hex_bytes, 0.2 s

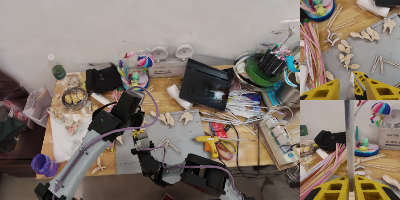R -53 929 368, -28 1 96, 96 0 28, 5. L -57 766 378, 22 80 56, 94 -1 -35, 30. Camera 1061, 0 87 50, 100 0 0

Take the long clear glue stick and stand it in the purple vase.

8008008008007F87F6FFF8047FE7FB800800800AF8
